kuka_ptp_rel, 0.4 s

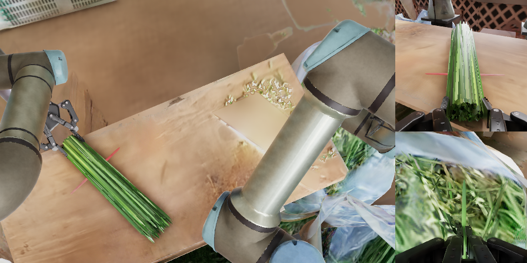R joints 30 -43 119 -166 -91 26, 363 -622 -192, 0 0 -100, 100 7 0, 5. L joints 73 -45 80 -76 -124 -24, 490 86 16, -77 -34 -54, -40 92 0, 46. Camera -16 -32 1353, 30 -13 -95, -39 -92 0

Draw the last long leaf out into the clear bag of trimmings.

R: PTP_REL {A1 -0.08, A2 -0.29, A3 0.16, A4 0.23, A5 0.00, A6 -0.08}
R: GRIP(45.0)
L: PTP_REL {A1 0.00, A2 0.00, A3 -0.11, A4 0.24, A5 0.00, A6 0.00}
L: GRIP(45.1)
